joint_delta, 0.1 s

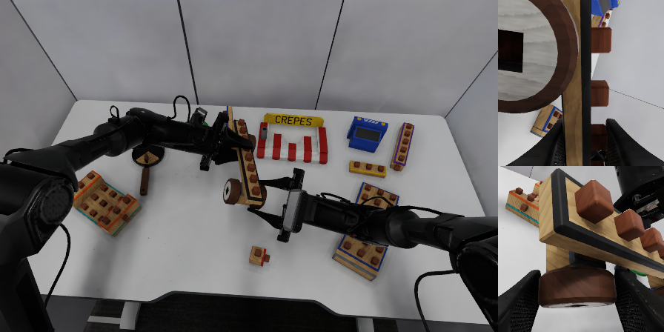R joints 21 108 -41 -59 -61 -5, 312 -5 154, 30 93 -20, 87 -19 45, 51. L joints -12 117 -81 -79 63 14, 413 31 176, 11 -91 -39, 28 -35 89, 27. Camera 20 -8 695, 56 4 -83, 7 -100 0

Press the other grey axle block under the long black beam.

R495495489475512532459 L497500498520492503473
